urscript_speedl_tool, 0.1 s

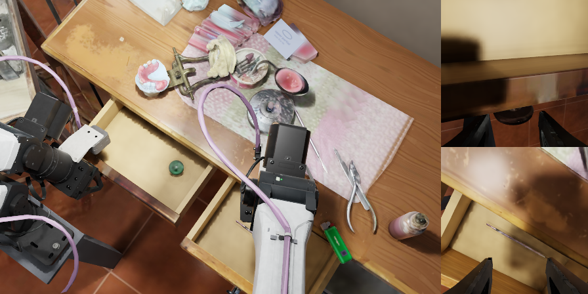R 85 824 149, 5 99 16, 100 -4 -5, 41. L -255 937 213, 34 94 -4, 78 -31 -54, 39. Camera 887, 0 96 29, 100 0 0

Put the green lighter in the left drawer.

speedl(in_tool([-0.077, 0.119, -0.023, 0.06, -0.15, -0.32]), a=5) # right
rq_move(141) # right
speedl(in_tool([0.000, 0.000, 0.000, 0.00, 0.00, 0.00]), a=5) # left
rq_move(147) # left
